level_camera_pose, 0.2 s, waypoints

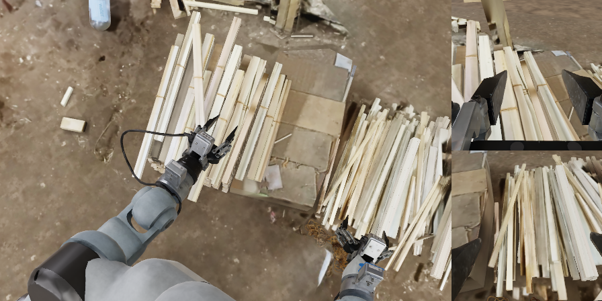R 380 1089 118, 35 55 76, 91 0 -42, 101. L 2 959 358, 54 28 79, 83 -1 -56, 54. Camera 1330, 0 96 28, 100 0 0
R595772279535555576591500458101 L501740339554528579583499444054

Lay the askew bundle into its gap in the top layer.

L496741345542531585590499456050
